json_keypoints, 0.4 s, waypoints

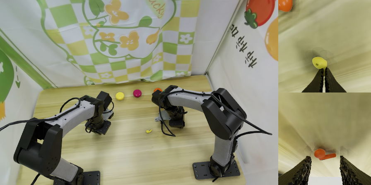R 225 -195 23, -12 -42 -90, 98 -22 -3, 43. L 207 211 32, -10 6 -99, -46 -89 0, 5. Camera -86 36 855, 53 -3 -85, -8 -100 -1
{"right": {"points": [240.0, -145.3, 131.3, 194.5, -188.4, 24.2, 256.2, -202.3, 22.2]}, "left": {"points": [219.3, 204.6, 151.4, 201.6, 200.2, 32.2, 213.1, 222.5, 32.3]}}

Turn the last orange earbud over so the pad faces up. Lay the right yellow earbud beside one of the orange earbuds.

{"right": {"points": [223.4, -112.6, 185.4, 193.5, -143.1, 69.4, 253.3, -140.7, 68.8]}, "left": {"points": [223.2, 211.4, 147.1, 220.6, 201.3, 27.1, 224.4, 221.6, 27.1]}}
